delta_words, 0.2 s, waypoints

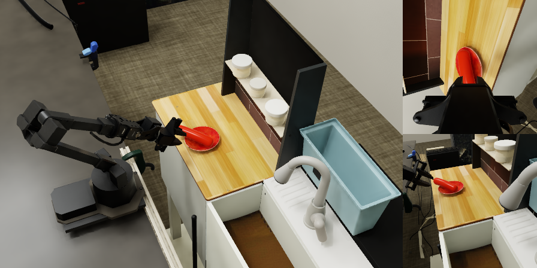R -60 963 919, 62 64 45, -50 76 -40, 21. Camera 1030, 0 72 69, 100 0 0

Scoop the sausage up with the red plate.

done
